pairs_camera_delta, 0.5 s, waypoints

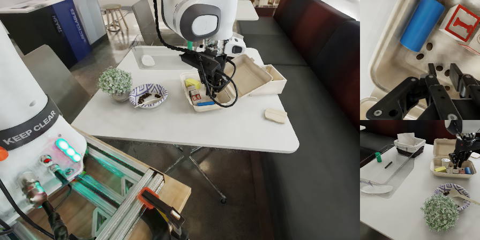R 121 -102 682, 4 72 70, -64 -52 57, 26. Camera 433, -3 -72 -69

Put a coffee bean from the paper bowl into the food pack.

position x=-4 y=-65 z=-65 rotation rx=-0.3 ry=-0.2 rz=+0.2 grip=-1
